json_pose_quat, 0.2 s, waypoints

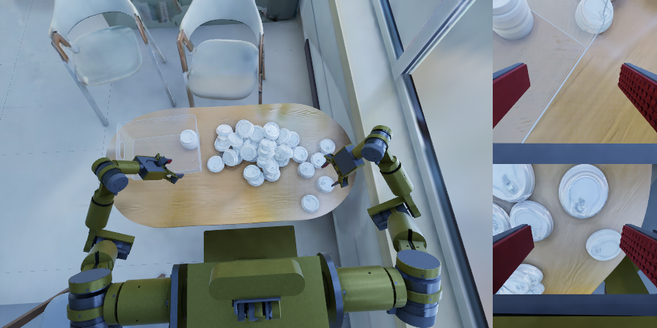R 401 -346 111, -8 23 -97, -94 -34 0, 81. L 468 298 123, 25 -44 -86, -79 -61 9, 81. Camera 80 12 1234, 33 -1 -94, -5 -100 -1
{"right": {"position": [0.401, -0.346, 0.111], "rotation": [0.070, -0.813, 0.569, 0.101], "gripper": 0.081}, "left": {"position": [0.468, 0.298, 0.123], "rotation": [0.153, 0.870, -0.416, 0.215], "gripper": 0.081}}

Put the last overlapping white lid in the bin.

{"done": true}
